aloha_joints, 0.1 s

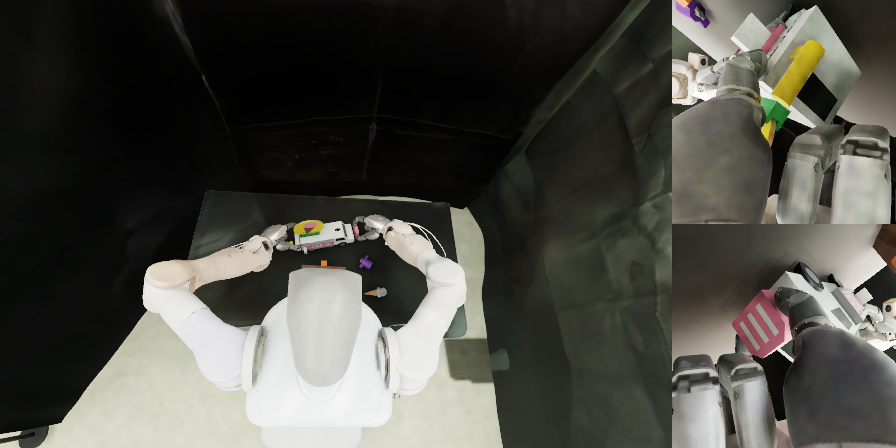R joints 75 -38 -22 57 -69 -9 24, 524 -136 38, -9 60 -80, -99 -17 -1, 43, tips -50 -72 201, -48 -127 201, -22 -78 98, -3 -80 91, 16 -86 80. L joints 85 -53 -29 96 -65 -26 -10, 468 132 81, 9 -58 -81, 98 18 -2, 73, tips -54 57 198, -54 146 198, -25 79 97, -3 80 94, 15 86 83. Camera -11 -22 1219, 44 -1 -90, 1 -100 2
[1.491, -0.922, -0.515, 1.681, -1.137, -0.457, -0.166, 0.75, -0.054, 0.057, 0.198, -0.054, 0.146, 0.198, -0.025, 0.079, 0.097, -0.003, 0.080, 0.094, 0.015, 0.086, 0.083, 1.310, -0.659, -0.390, 0.992, -1.200, -0.156, 0.424, 0.45, -0.050, -0.072, 0.201, -0.048, -0.127, 0.201, -0.022, -0.078, 0.098, -0.003, -0.080, 0.091, 0.016, -0.086, 0.080]

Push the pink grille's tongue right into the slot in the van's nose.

[1.491, -0.922, -0.515, 1.681, -1.137, -0.457, -0.166, 0.55, -0.055, 0.056, 0.198, -0.054, 0.146, 0.198, -0.025, 0.078, 0.097, -0.003, 0.080, 0.093, 0.015, 0.086, 0.083, 1.312, -0.653, -0.392, 1.008, -1.204, -0.160, 0.403, 0.25, -0.050, -0.071, 0.201, -0.047, -0.126, 0.200, -0.022, -0.078, 0.097, -0.003, -0.080, 0.091, 0.016, -0.086, 0.080]
